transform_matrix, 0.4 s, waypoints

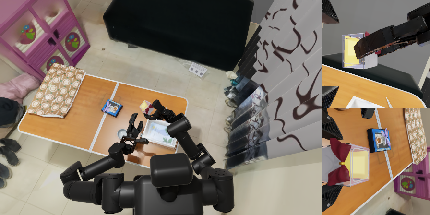R 515 105 164, 46 64 -62, 81 -58 0, 80. L 472 164 153, 94 -32 -11, -20 -25 -95, 107. Camera 32 32 1317, 39 -1 -92, -1 -100 1
right matrix: 0.362 0.811 0.459 0.515 0.500 -0.584 0.639 0.105 0.787 -0.002 -0.618 0.164; gripper: 0.080
left matrix: -0.275 -0.200 0.940 0.472 -0.915 -0.247 -0.320 0.164 0.296 -0.948 -0.115 0.153; gripper: 0.107

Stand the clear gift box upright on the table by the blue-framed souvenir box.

right matrix: 0.363 0.811 0.459 0.515 0.500 -0.585 0.639 0.105 0.786 -0.002 -0.618 0.164; gripper: 0.039
left matrix: -0.283 -0.187 0.941 0.518 -0.911 -0.256 -0.325 0.126 0.301 -0.949 -0.098 0.158; gripper: 0.102
